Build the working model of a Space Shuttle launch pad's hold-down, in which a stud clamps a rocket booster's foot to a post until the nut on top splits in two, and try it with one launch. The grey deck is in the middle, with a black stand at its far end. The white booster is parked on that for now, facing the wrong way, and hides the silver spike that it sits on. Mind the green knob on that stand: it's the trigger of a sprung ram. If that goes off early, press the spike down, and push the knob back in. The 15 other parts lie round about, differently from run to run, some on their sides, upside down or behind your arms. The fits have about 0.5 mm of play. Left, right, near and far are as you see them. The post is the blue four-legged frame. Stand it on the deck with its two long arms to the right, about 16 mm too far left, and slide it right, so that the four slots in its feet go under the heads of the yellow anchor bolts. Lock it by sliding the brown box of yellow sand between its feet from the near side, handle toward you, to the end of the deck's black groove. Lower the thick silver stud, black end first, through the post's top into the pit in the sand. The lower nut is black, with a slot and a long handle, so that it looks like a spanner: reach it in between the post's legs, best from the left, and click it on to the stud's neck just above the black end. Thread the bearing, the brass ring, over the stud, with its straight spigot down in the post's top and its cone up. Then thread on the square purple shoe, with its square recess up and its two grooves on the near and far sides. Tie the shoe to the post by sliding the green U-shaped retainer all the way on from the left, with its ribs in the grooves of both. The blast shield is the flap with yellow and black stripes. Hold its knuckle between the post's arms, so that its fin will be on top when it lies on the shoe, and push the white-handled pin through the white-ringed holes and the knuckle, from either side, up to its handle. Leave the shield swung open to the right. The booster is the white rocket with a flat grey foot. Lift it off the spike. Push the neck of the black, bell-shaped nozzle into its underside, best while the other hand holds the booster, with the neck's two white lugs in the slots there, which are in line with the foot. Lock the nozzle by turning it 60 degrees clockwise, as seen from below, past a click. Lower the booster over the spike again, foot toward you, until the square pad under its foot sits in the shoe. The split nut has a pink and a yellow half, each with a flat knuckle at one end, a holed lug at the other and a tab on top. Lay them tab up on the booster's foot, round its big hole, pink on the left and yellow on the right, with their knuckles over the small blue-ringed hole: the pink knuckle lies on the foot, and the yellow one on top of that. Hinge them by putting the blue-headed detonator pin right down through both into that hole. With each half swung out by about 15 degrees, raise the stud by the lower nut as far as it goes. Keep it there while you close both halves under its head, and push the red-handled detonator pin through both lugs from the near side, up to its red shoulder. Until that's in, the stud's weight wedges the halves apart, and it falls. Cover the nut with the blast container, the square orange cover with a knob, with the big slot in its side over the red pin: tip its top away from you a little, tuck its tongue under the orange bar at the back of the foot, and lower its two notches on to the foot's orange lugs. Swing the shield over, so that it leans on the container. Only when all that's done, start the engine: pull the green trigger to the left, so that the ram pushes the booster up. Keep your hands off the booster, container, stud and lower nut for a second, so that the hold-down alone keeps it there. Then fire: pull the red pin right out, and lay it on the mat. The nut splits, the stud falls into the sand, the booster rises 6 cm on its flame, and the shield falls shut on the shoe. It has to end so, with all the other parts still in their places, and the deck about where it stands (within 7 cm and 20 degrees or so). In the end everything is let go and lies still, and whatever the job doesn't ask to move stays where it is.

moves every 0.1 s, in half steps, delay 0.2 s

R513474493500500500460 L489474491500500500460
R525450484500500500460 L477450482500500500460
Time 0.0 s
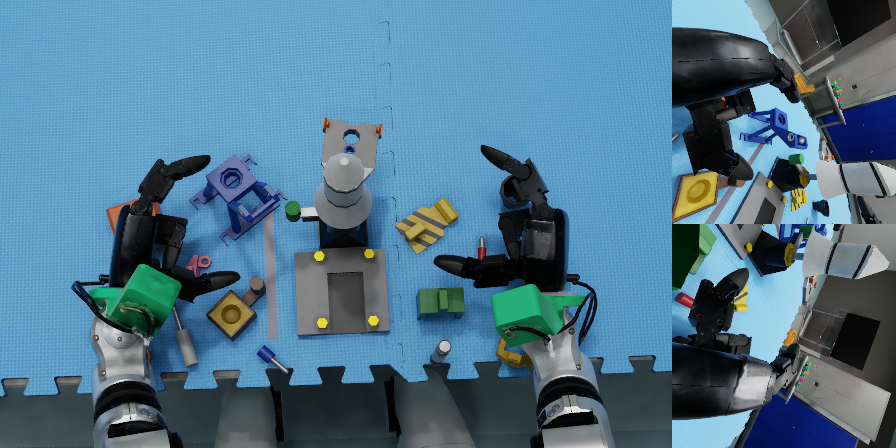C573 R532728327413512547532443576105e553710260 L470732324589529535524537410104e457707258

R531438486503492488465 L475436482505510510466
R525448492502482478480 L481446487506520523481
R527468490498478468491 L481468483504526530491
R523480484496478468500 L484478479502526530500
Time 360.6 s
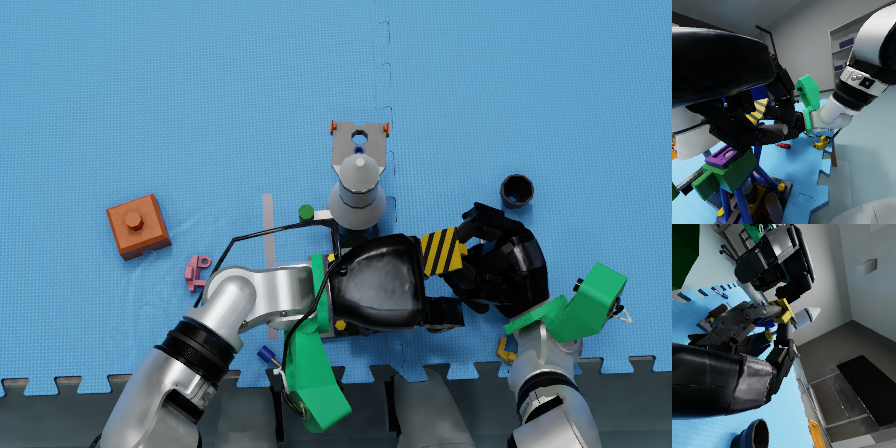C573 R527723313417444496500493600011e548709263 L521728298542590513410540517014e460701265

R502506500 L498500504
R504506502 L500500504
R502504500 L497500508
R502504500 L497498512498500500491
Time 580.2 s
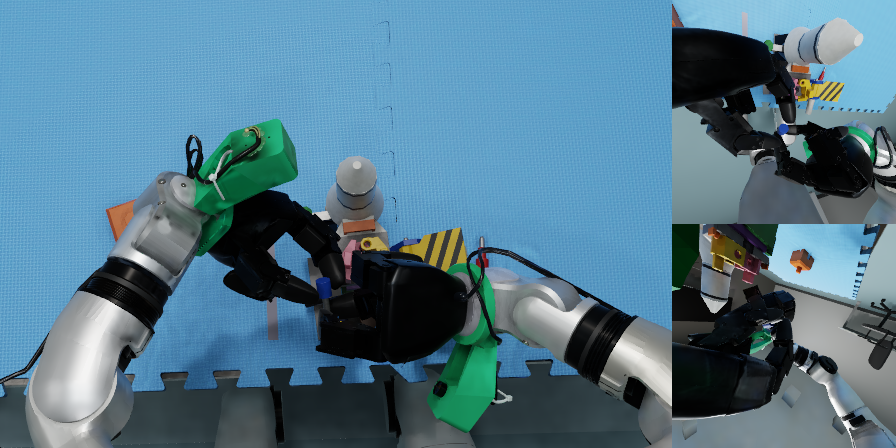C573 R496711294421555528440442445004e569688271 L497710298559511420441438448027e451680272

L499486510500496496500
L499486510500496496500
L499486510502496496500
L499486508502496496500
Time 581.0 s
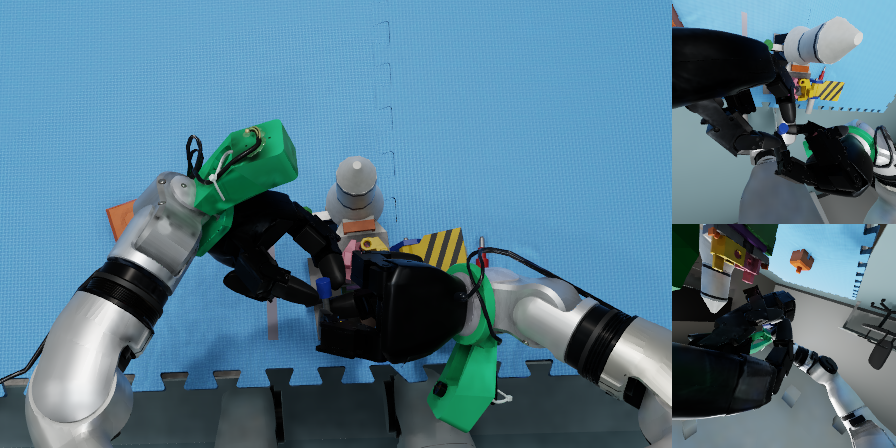C573 R496711294421555528440442445004e569688271 L497710298559511420441438448027e451680272

L499482510504492496500
L499482510502494496500
L499484510502496496500
L499486510
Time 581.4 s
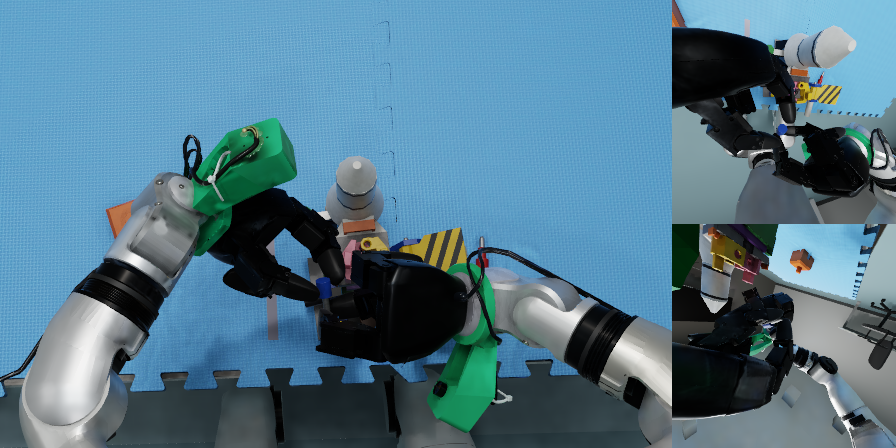C573 R496711294421555528440442445004e569688271 L497709299561514422443439445027e450679272

L499484510
L499484508
L499486508
L501484508
L499486510502496496500
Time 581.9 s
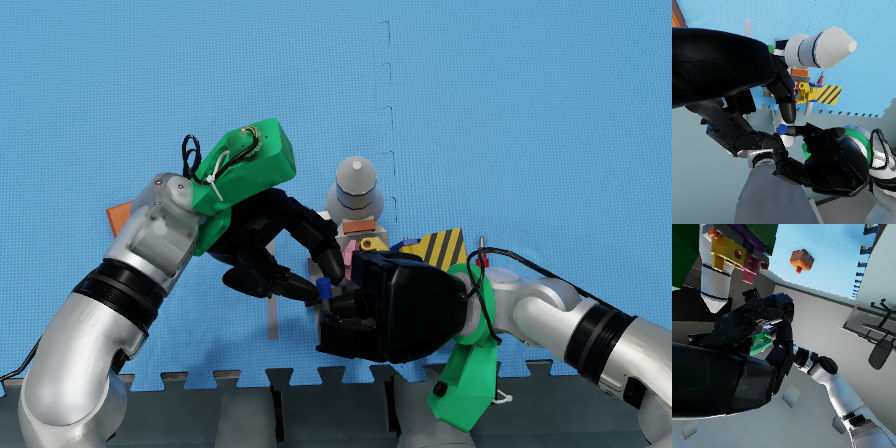C573 R496711294421555528440442445004e569688271 L497709299561514422444439445027e450679272

L499486510502496496500
L499486510502496496500
L499486510
L499484510
L501484508
L502484506
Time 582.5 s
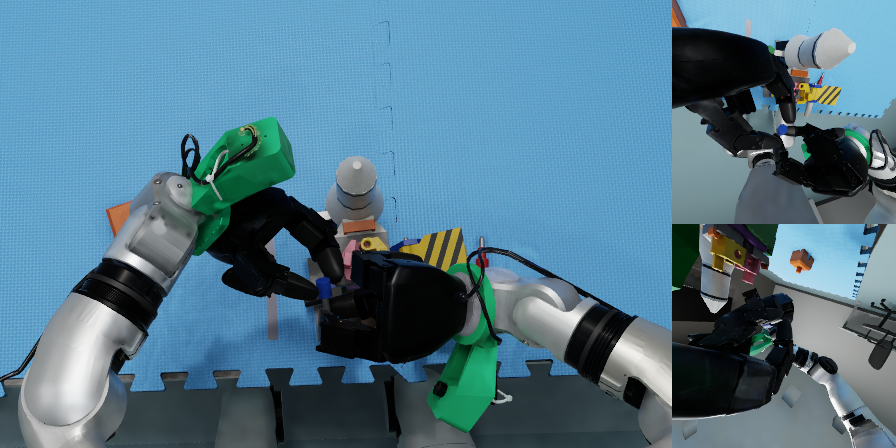C573 R496711294421555528440442445004e569688271 L496709299562514423444439444027e450679272

L502486506
L502486506
L502486506
L502488506
L502488506
L502488506
L502488506
L502488506
L502488506
L500488506
L500490504
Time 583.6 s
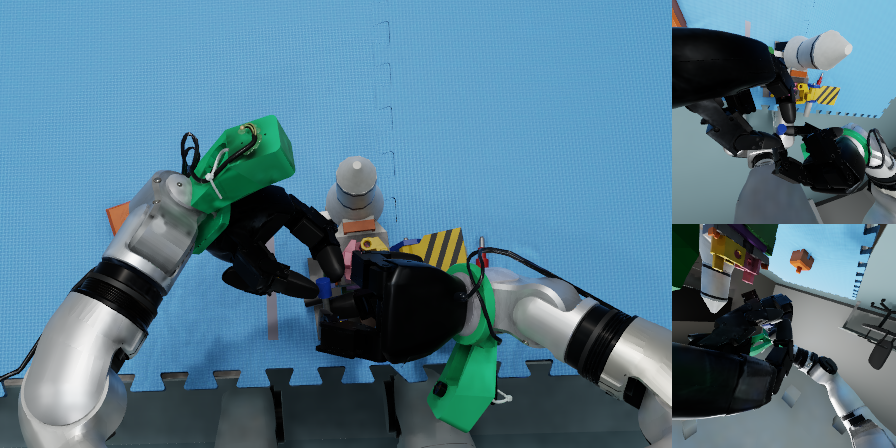C573 R496711294421555528440442445004e569688271 L497708299562514423444439444027e450679272

L500492504
L500492504
L500492504
L500492504
L500492504
L500492504
L500494504
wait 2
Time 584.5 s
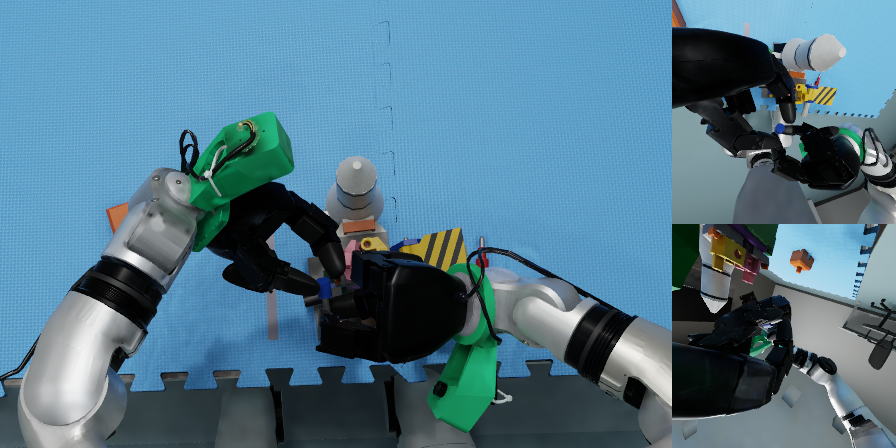C573 R496711294421555528440442445004e569688271 L497707300562514423443440444027e450678272

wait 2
R500498502
R500496504
R500494504
R500492504
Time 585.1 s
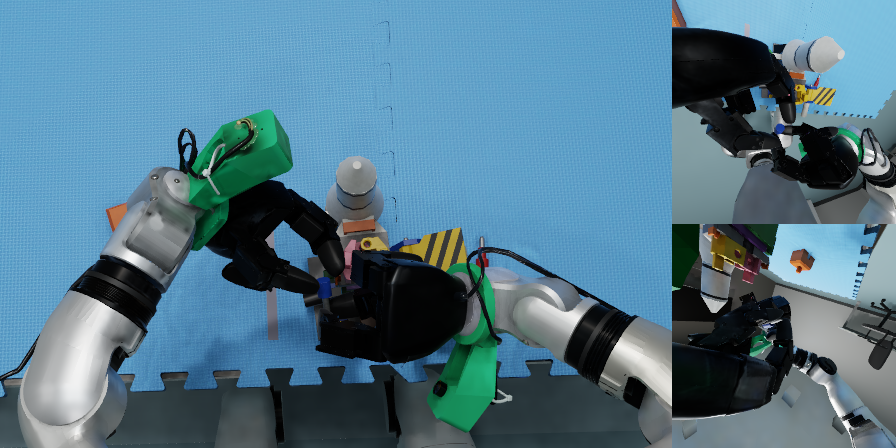C573 R496711295422555528440442445004e569688271 L497707300563513423444440443027e450678272

R500492504
R502494504
R502496504
hold
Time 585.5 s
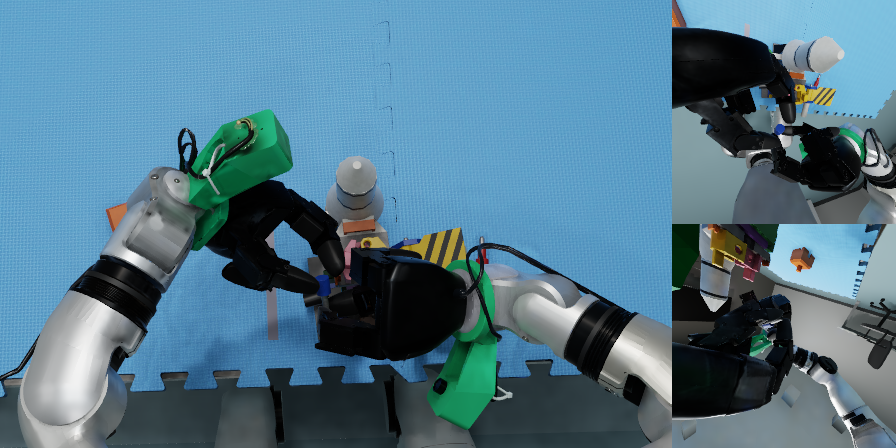C573 R496710295421555527440442445004e569687272 L497707300563513423444440443027e450678272

hold
hold
hold
hold
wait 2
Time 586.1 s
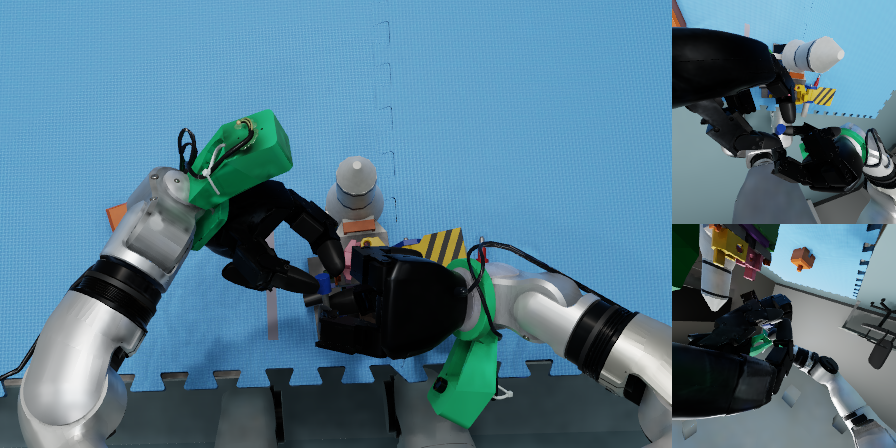C573 R496710295421555528440442445004e569687272 L497707300563513423444440443027e450678272

hold
hold
R500498500
hold
R500500500
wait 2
L500500500500500500471
L500500500500500500471
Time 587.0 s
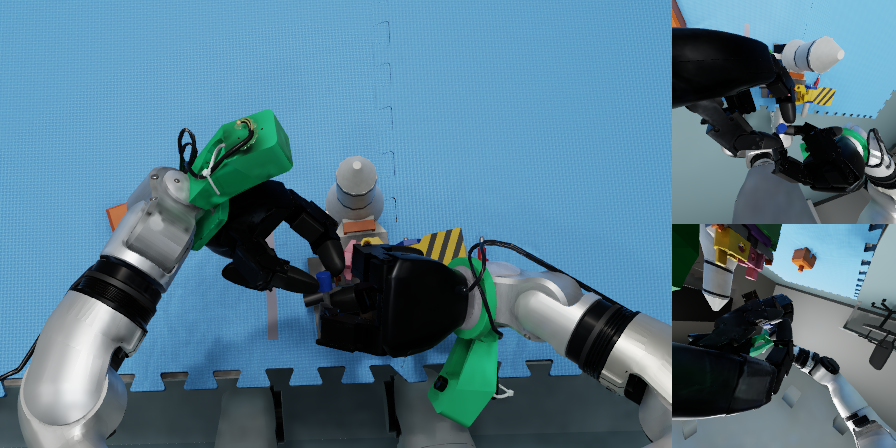C573 R496710296422555528439442445004e569687272 L497707300563513423443440443027e450678272

L500500500500500500483
L498500500500500500493
L498500500500500500493
L500500500500500500493
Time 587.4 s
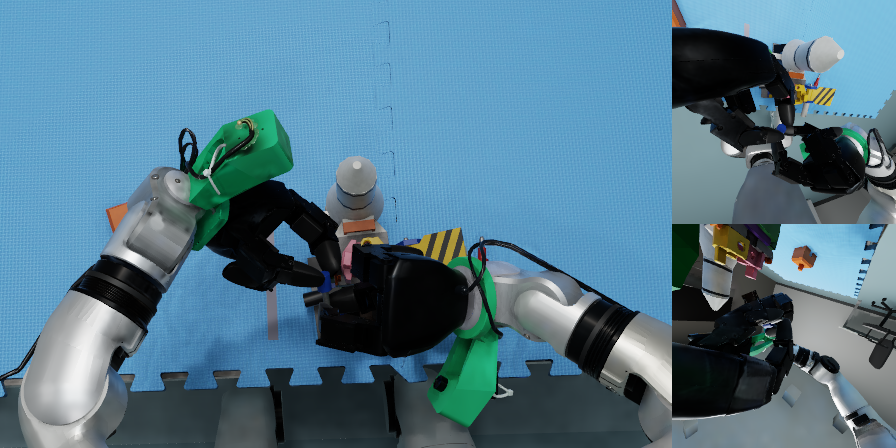C573 R496709295421555528440442445004e569687272 L497707300563513423443440443011e450678272

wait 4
R500502500500500500524
R500502500500500500524
R500500500500500500517
R500500498500500500512
R500500498500500500509
R500498498500500502507
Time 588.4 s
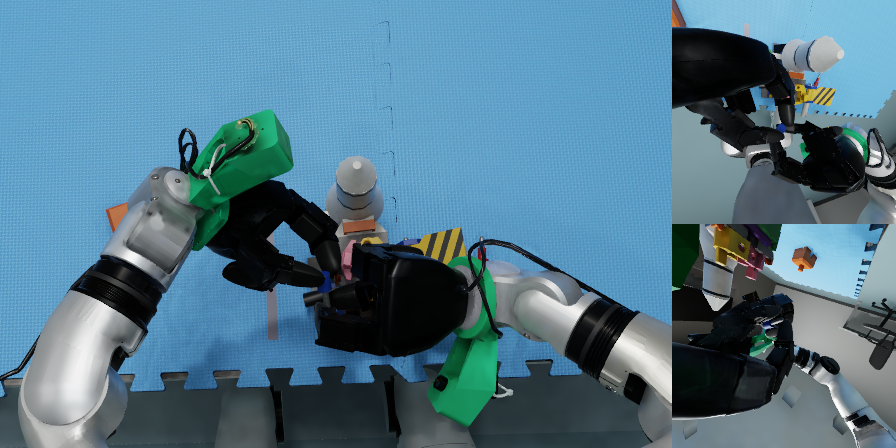C573 R496710296422555528439442445014e569687272 L497707300563513423443440443011e450678272

R500498498500500502506
R500498500500500502506
R500498500500500502505
R500500500500500502505
R500498500500500502505
R500498498500500502505
R500498498500498502505
R515488493500500500505
R529480490500500500505
R535470487500500502505
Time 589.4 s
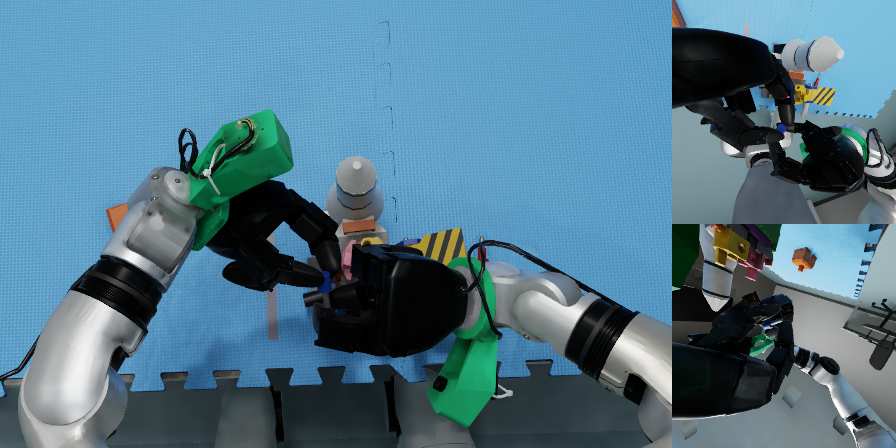C573 R496710296422556528439442446017e570687271 L497707300563513423443440443011e450678272

R531468482500500504505
R519476485500498504505
R507486490498498504505
R498492496498498504505
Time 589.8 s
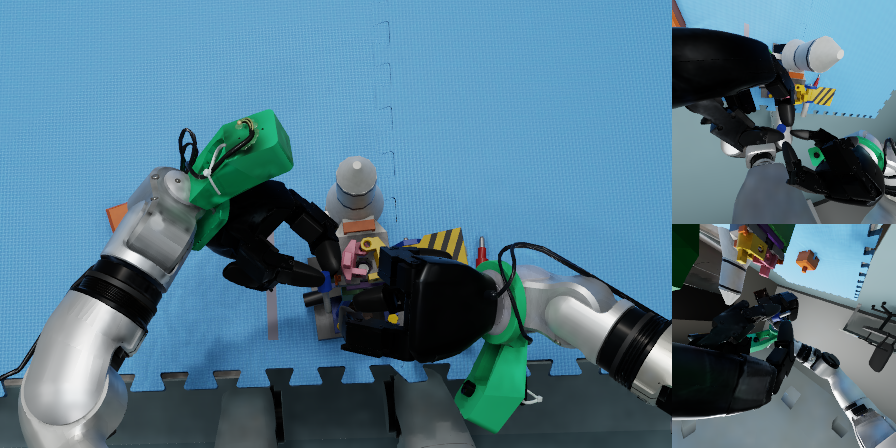C573 R503706294423557530438444446017e574684269 L497707300563513423443440443011e450678272

R498494498498500504505
R500494500500500504505
R500494500500500504505
R500496500500500502505
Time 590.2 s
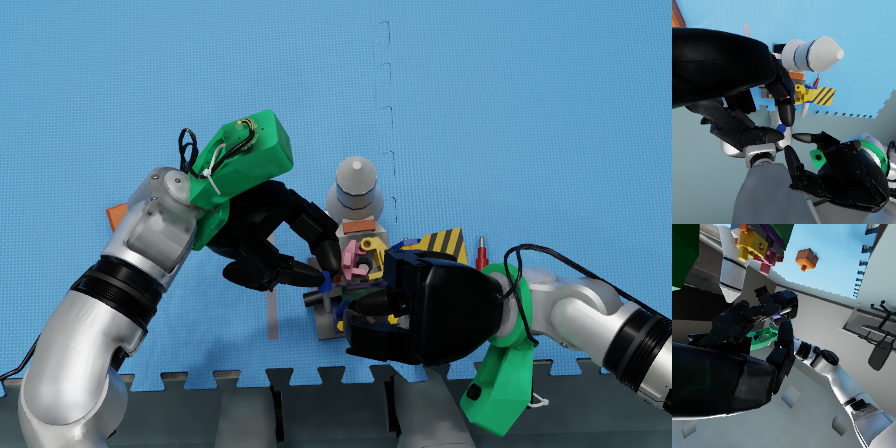C573 R503705293422556529439443445017e575683268 L497707300563513423443440443011e450678272

R500496500500500502505
R500496500500500502505
R500496500500500502505
hold
R500496500
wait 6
R522504506486510495500
R541506511475518490500
R553506514465524487500
R551506512463524487500
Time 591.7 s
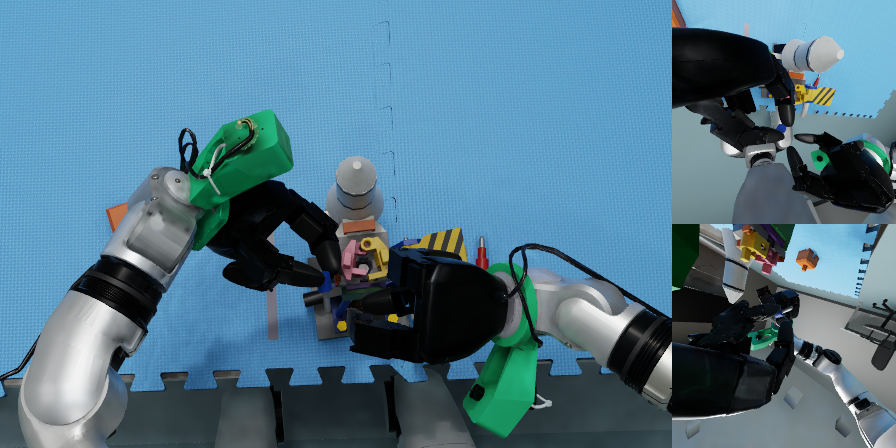C573 R505705294424558529436442450017e577682267 L497707300563513423443440443011e450678272

R551506510461524487500 L504490504512490507494
R553506512463524487500 L509480511521480514494
R555506512463526487500 L513474513529472516494
R557510514461526487500 L519478511529474516494
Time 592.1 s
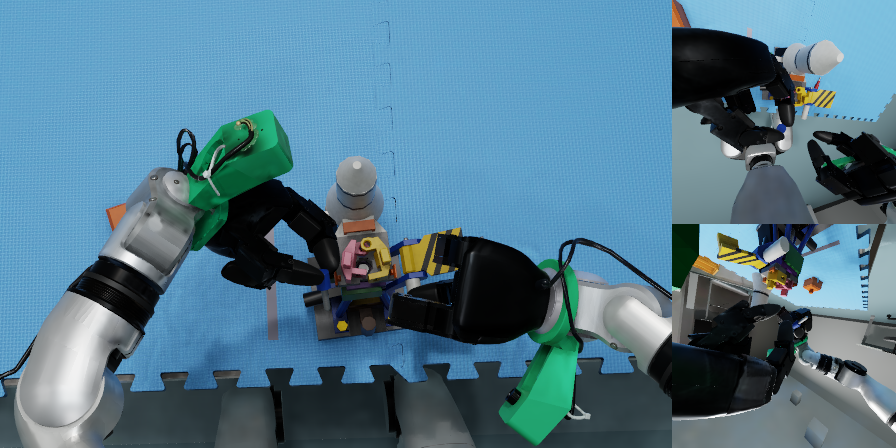C573 R515706297434570526425439473017e581677263 L497706301565519426448441439011e449677271

R557512514461526487500 L517486513529472516494
R557512514461526487500 L517490513529472516494
R559508514461526485500 L517492515529472516494
R559508516461526485500 L515494515529472518494
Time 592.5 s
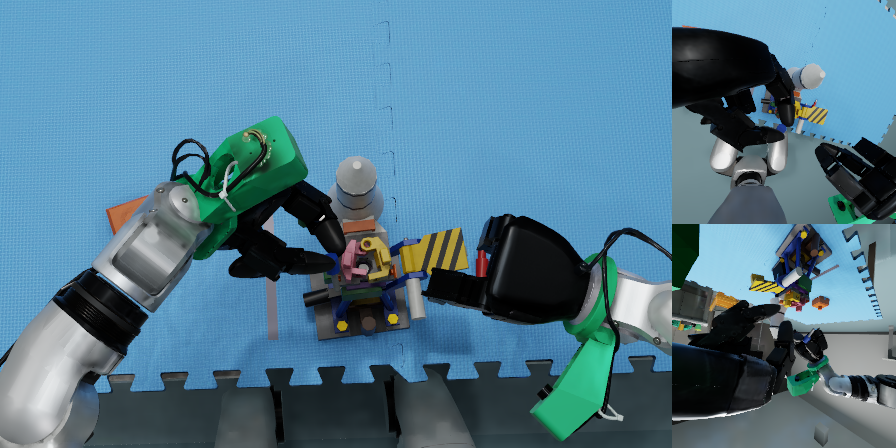C573 R525707299444580519418443499017e583673259 L499704304573538443465449421011e445675269

R559508516463526487500 L515496513529472518494
R559508516463526487500 L515500513531472518494
R561506517463528485500 L515502513531472518494
R561506517463528485500 L515504515531472518494
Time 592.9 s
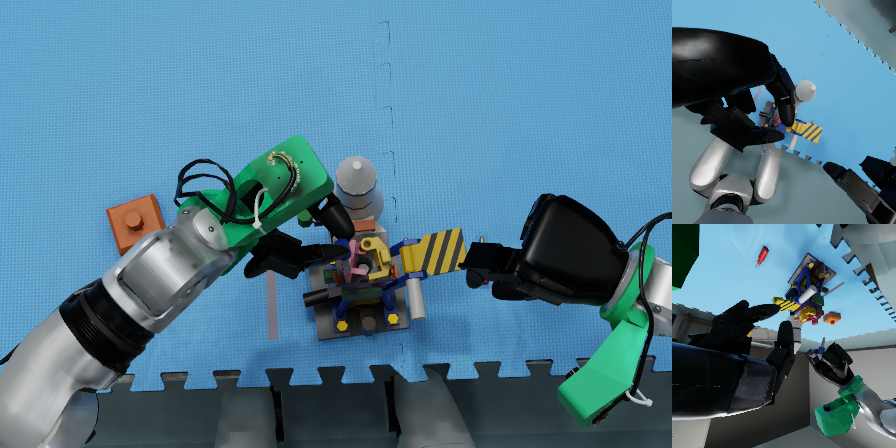C573 R535709302453588508415453523017e584670258 L501703307575556465485462409011e445676269

R563506517463528485500 L515506513531472516494
R561508517463528487500 L513510513531474516494
R545504513477520490500 L507506509519482511494
R539504511481518493500 L507508509517484511494
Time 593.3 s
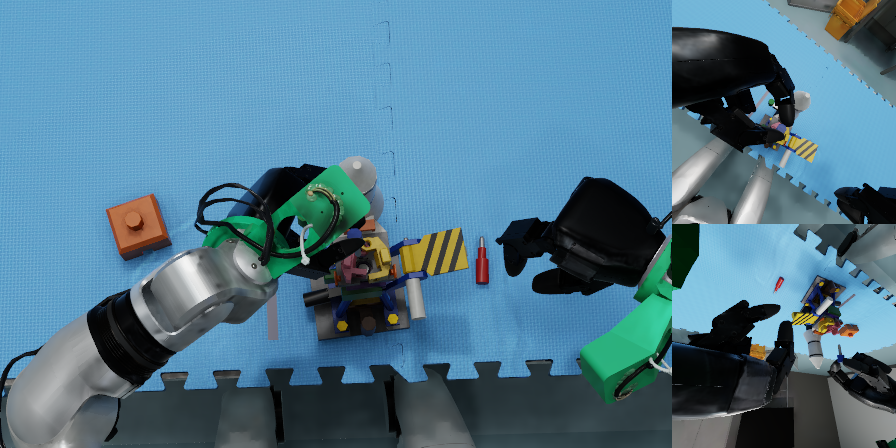C573 R544710304462592494417468545017e585669257 L504704310572569489505479402011e448680270

R535504511481516493500 L505512508517484511494
R537502513481516493500 L510514507517484509494
R527502510486512493500 L504512506511488509494
R518500507492508495500 L504514502508492505494
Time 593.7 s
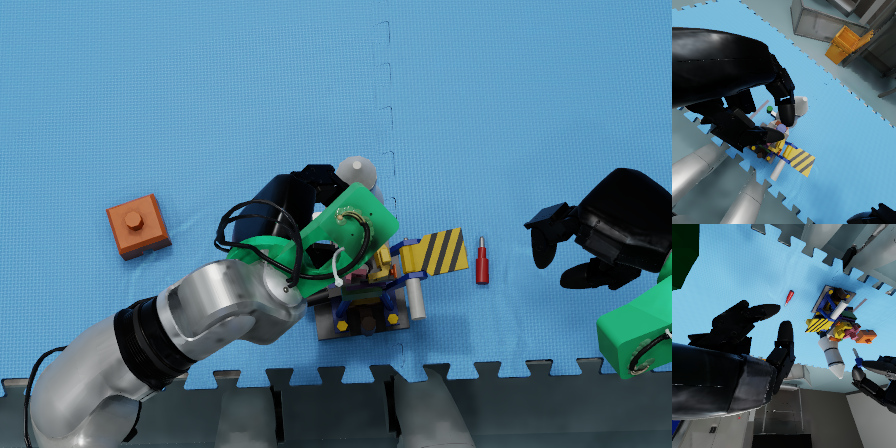C573 R551711306465593485420479557017e584668258 L505706312567574505516491402011e451684271

R510500505 L502518502506494504494
R508498505 L504520500506496502494
R506498504 L504518502506496502494
R506498504 L504518502506496502494
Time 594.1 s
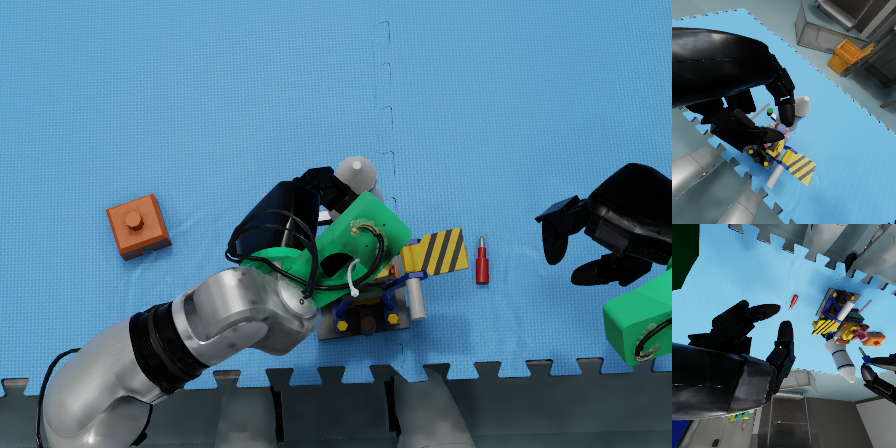C573 R553712307467592482422484561017e584669258 L505708313564576511521496402011e452686271

R506498504 L504518502506496502494
R506500504 L502514502506498502494
R506500504 L502508502
R506498504
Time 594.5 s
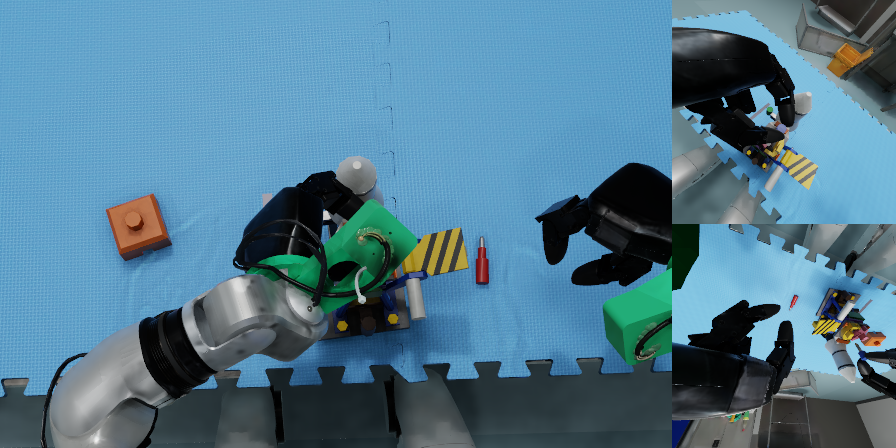C573 R553712307467592481422484561017e584669258 L506711313563576514523498403011e453688270

R506498502
R506498502
R504498502
R506498504
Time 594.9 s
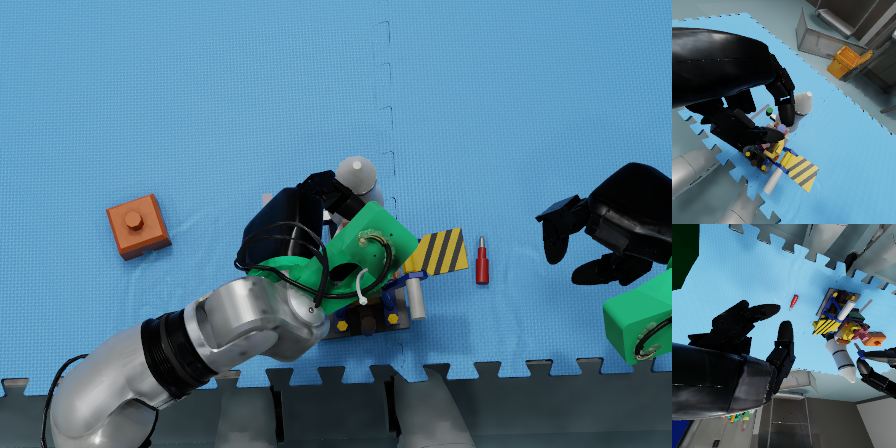C573 R553712307467592482422484561017e584669258 L506711313563576515523500403011e453688270

R506498504
R508498505
R506498502
R506498504
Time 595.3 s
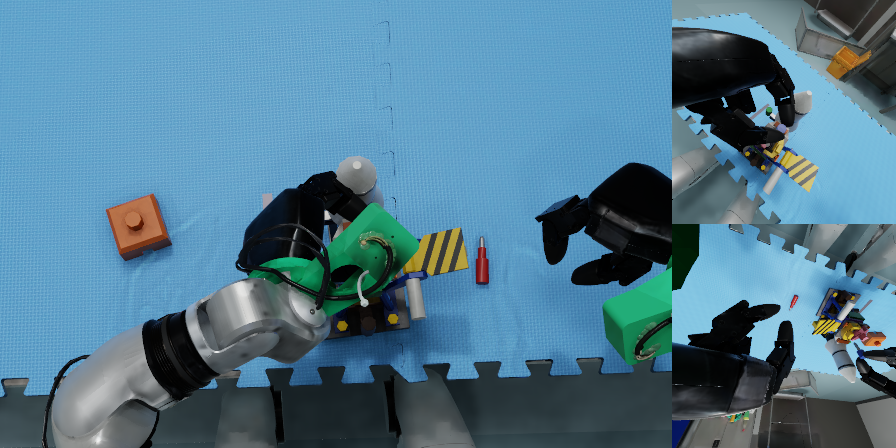C573 R553712307467592481422484561017e584669258 L506711313563576515523500403011e453689270

R506498504
R506498504
R504498502 L500504500
R506498502 L500508502
R504500502 L502510504
R504500502 L502512506
R504500502 L502512506
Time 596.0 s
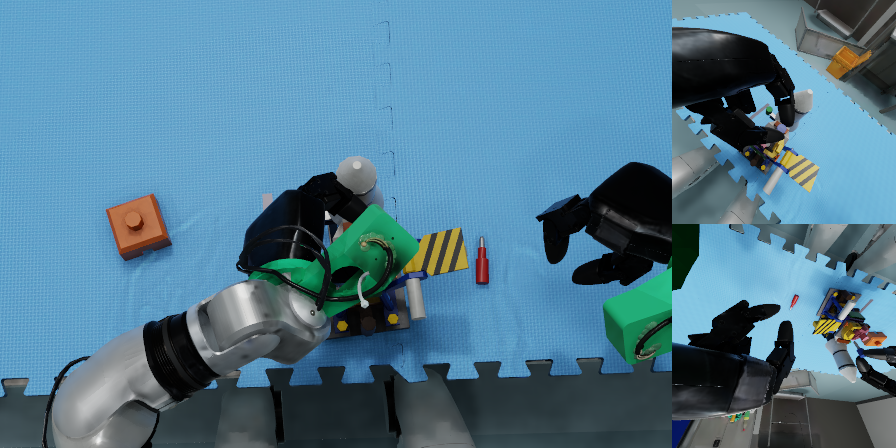C573 R553712307467593482422484561017e584669258 L506712313563576515523500403011e453689270

R504500502 L500514506
R504500502 L500508504
R504500502 L498506502
R504500502 L498506500
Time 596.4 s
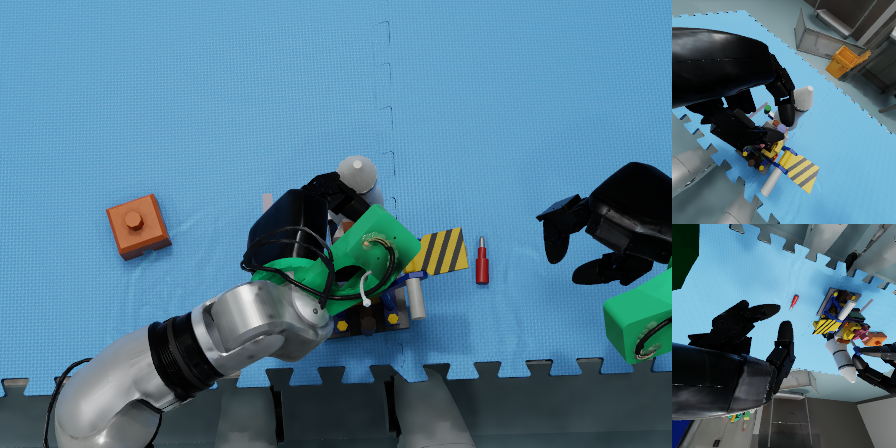C573 R553712307467593482422484561017e584669258 L507714314563576516523501403011e454690270

R504500502 L498506500
L498504500
L498504500
L498504500
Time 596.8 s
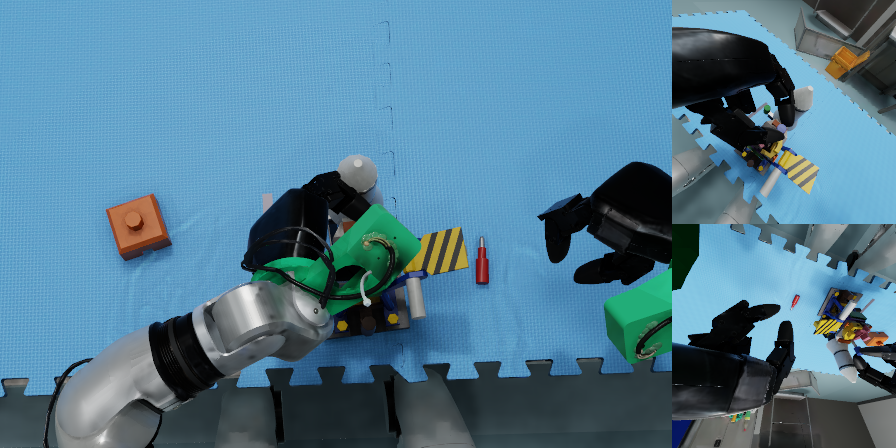C573 R554712307467593482423484561017e584669258 L507714314563576516523501403011e454690270

L498504500
L496506500
L498504500
hold
L498504500
L498504500
hold
L498506500
L498508500498500504494
L498506498
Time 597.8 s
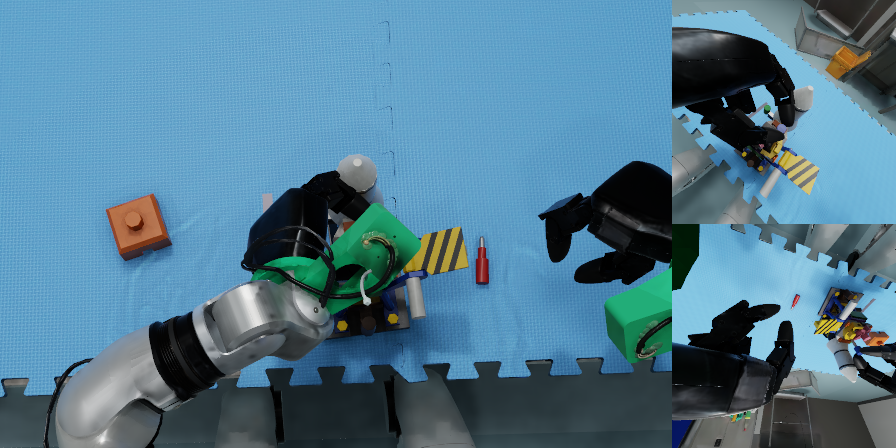C573 R554712307467593482423484561017e584668258 L507714314563576516523501403011e454690270

L498506498
L498506498
L498506498
L498506498
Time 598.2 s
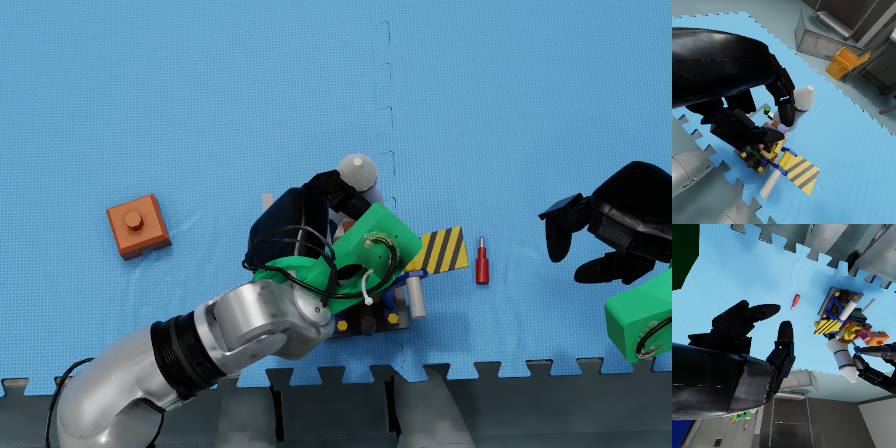C573 R554712307467593482423484561017e584668258 L507714315563576516524501403011e454690270

L498506496
L498506498
L498506498
L498506496
L498506496
L498506496
L498506498
L498506498
L498508498
L498510496
L498510498
L498512498
L498514498
L496516498
L496518496494500502494
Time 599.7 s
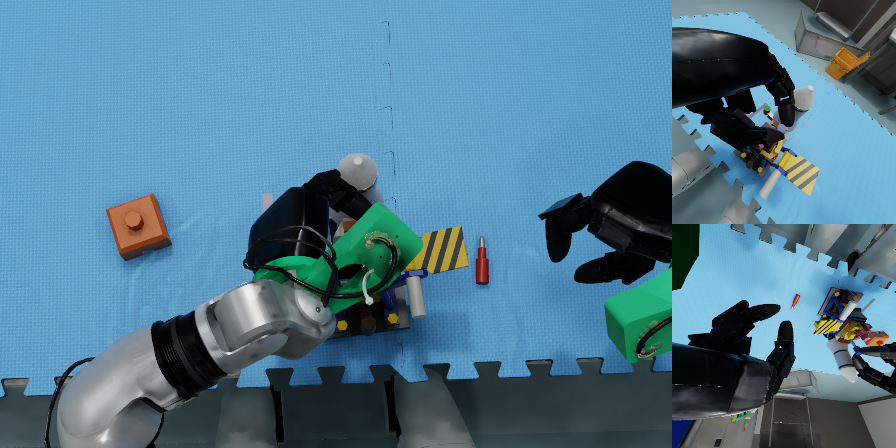C573 R554712307467593482423484561017e584668258 L507714315562576517523502403011e454690270

L496518496494500502494
L496520494494500504494
L496522494494500504494
L496522494494500504494
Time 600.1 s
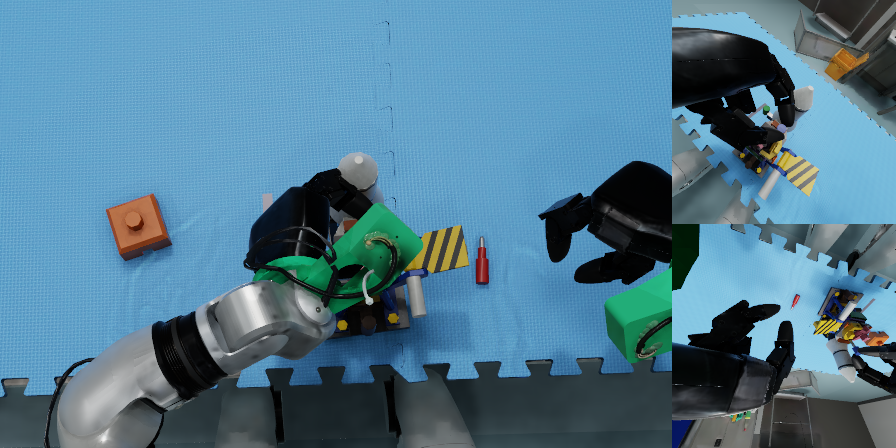C573 R554712307467593482423484561017e584668258 L507714315563576517523503403011e454690270

L496520494492500503494
L494520494492500503494
L494520494492500503494
L496520494492500503494
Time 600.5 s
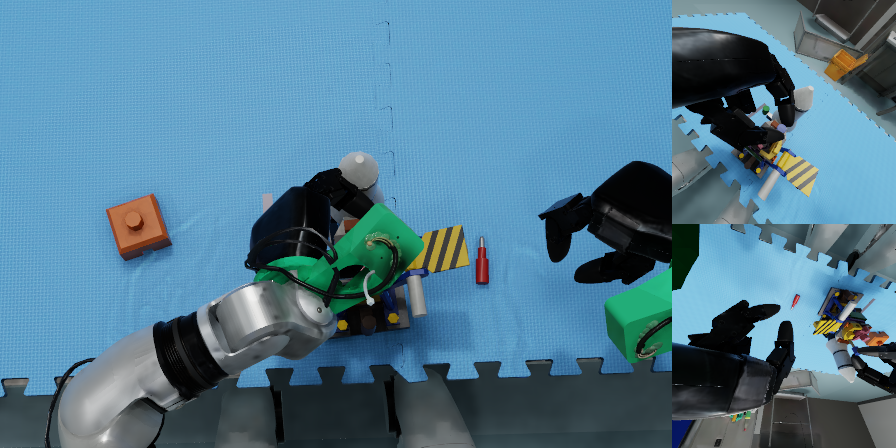C573 R554712307467593482423484561017e584668258 L507714315563576518524503403011e454690270

L494520494492500503494
L495520492492500503494
L495520492492500503494
L495520492492500503494
L494520494492500503494
L494520494492500503494
L494520494492500503494
L494520494492500503494
L496516494494500502494
L496510494496500502494
L498506496498500500494
L498504496
L496506496
L496506496
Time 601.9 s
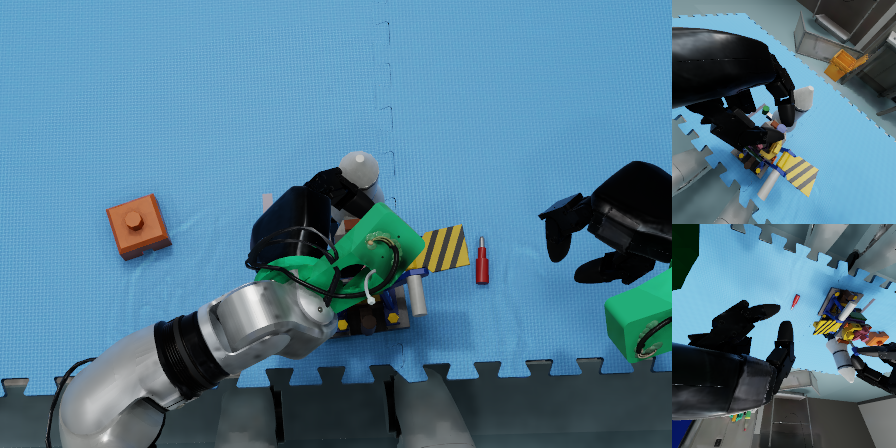C573 R554712307467593482423484561017e584668258 L507714315563576518524503403011e454690270

L496506498
L498506498
L498506498
L498506498
L498506498
L498506498
L498506498
L498506498
L498506498
L498506498
L498506498
L498506498492500499494
L498508498486500497494
L498506498488500497494
L498508498492500499494
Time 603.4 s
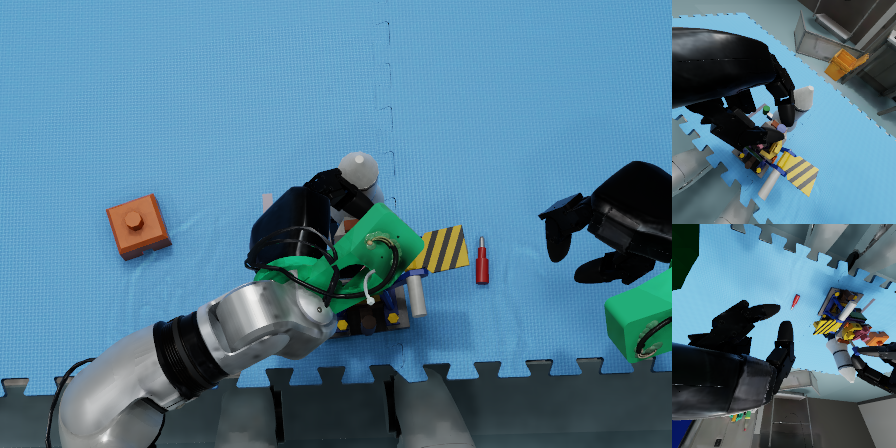C573 R554712307467593482423484561017e584668258 L507714315563576517524502403011e454690270

L498508496
L498508498
L498508496
L498508496
L498508496
L498508496
L498508496
L498508496
L498508496
L498508496
L498510498
L496510498494500500494
L496512498494500498494
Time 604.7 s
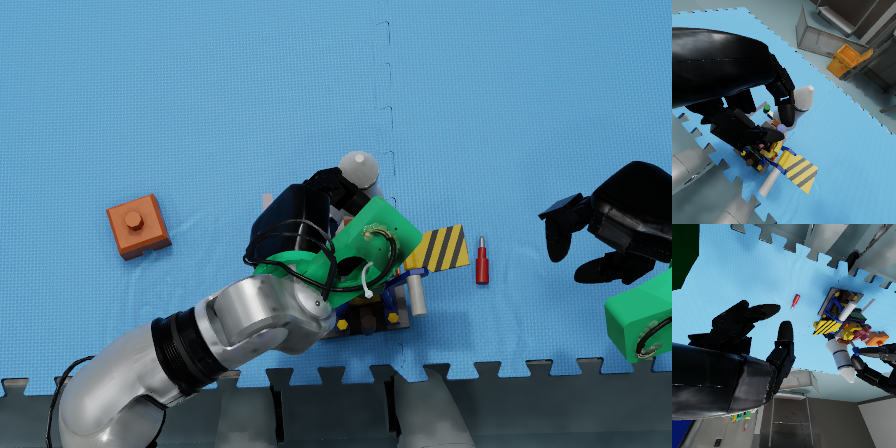C573 R554712307467593482423484561018e584668258 L507714315564576515524499403011e454689270

L496512496494500500494
L496512496494500500494
L496512498494498502494
L496512498
L496512496
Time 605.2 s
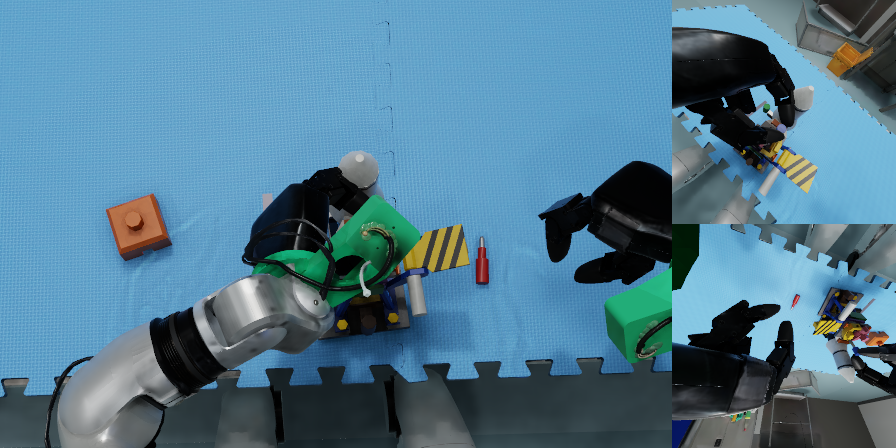C573 R554712307467593482423484561018e584668258 L507714315565575514523498403011e454689270

L496512496
L496512496
L496512496
L496512496
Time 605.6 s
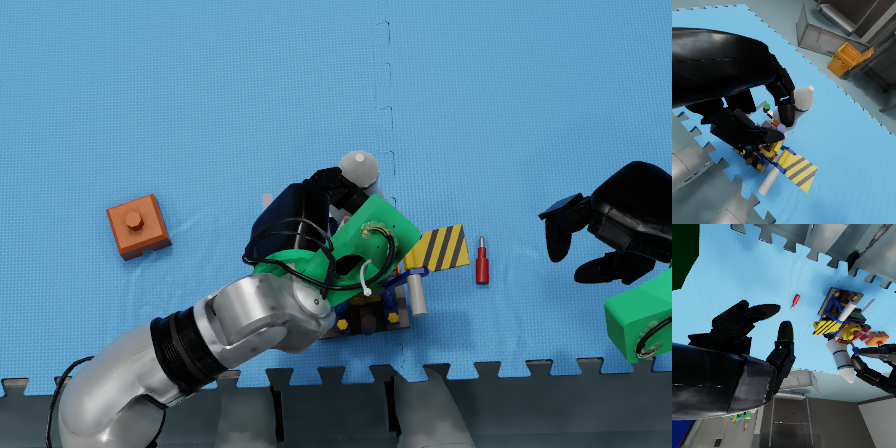C573 R554712307467593482423484561018e584668258 L508714315565575514524498403011e454689270

L496512496
L496512496
L496512496
L496512496
L496512498494500502494
L496514498494500504494
L496514498494500504494
L494514496494500504494
L494514496494500502494
L496514496494500502494
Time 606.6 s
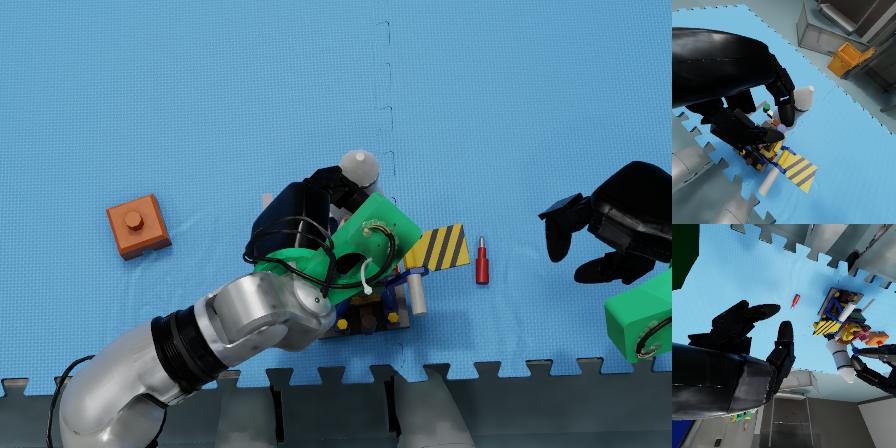C573 R554712307467593482423484561018e584668258 L508714316565575514524498403011e455689271

L494514496494500504494
L494514496494500504494
L496514496494500504494
L494514496
L494514496
L496514496
L494514496
L494514496
L496514496
L494516496
L494518496494500502494
L494518496494500502494
L496520496494500504494
L494522496494500504494
L494524496494500504494
L494526494492500503494
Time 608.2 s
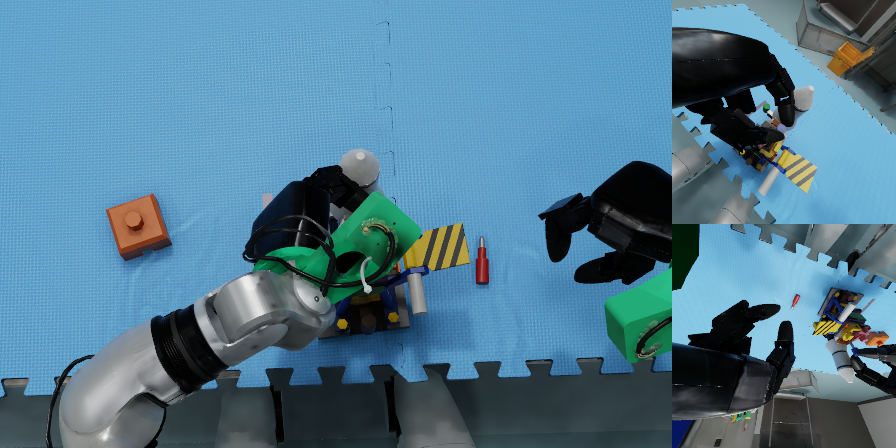C573 R554712307467593482423484561018e584668258 L508714316565575514524498403011e455689271

L494528494492500503494
L492528493492500505494
L493530491492500505494
L493530491490500505494
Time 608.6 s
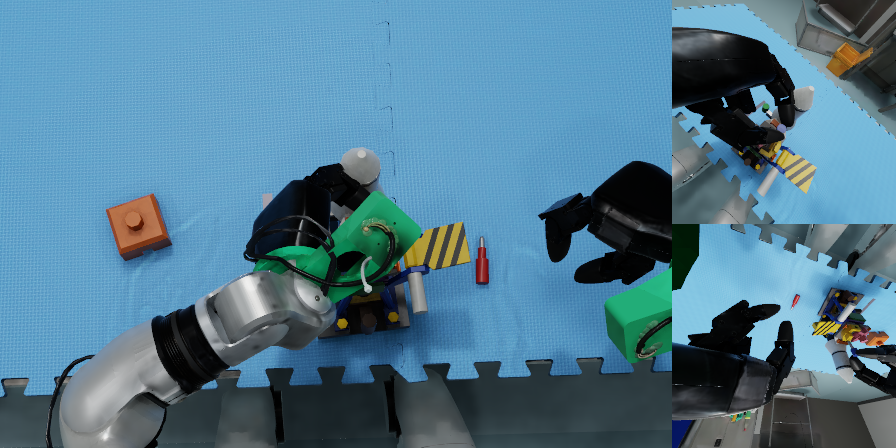C573 R554712307467593482423484561018e584668258 L508714316565574515523498403011e455689271

L493530491490500505494
L493530489490500505494
L493528489490500505494
L493528489490500505494
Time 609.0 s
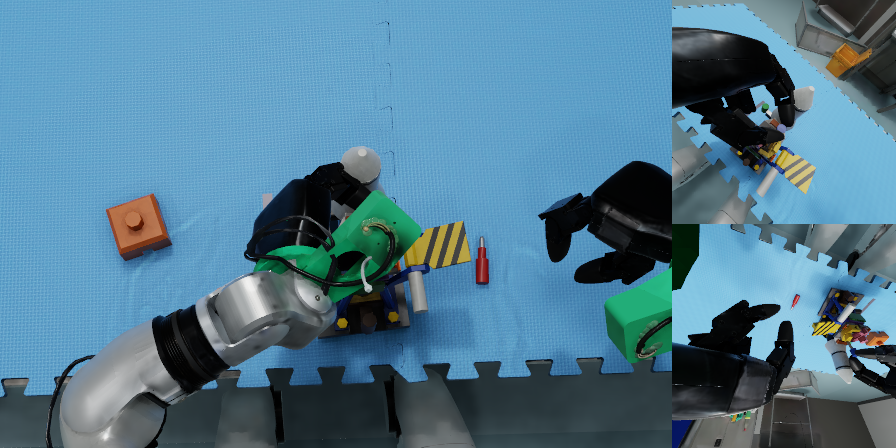C573 R554712307467593482423484561018e584668258 L508714317565574515524499403011e455689271

L493530489490500505494
L493530489490500505494
L493528489490500505494
L493530489490500505494
L493530489490500505494
L493528489490500505494
L493528489490500505494
L493530489490500505494
L493518489492500503494
L495508490494500504494
L497498490496500502494
L498488494498500500494
L500492496
L500492500
L502492502
